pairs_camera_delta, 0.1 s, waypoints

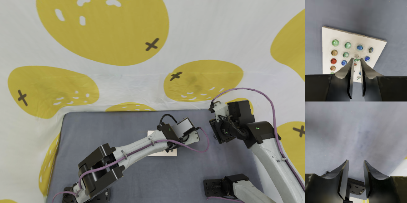R 290 146 727, -15 10 98, 90 -40 18, 30. L 80 206 798, 27 33 91, 24 89 -39, 12. Camera 851, 1 -41 -91

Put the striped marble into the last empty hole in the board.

R: position x=+0 y=+0 z=+0 rotation rx=+0.3 ry=+0.0 rz=+0.3 grip=+1 | L: position x=-3 y=+6 z=+9 rotation rx=-0.6 ry=-1.3 rz=+0.6 grip=-12
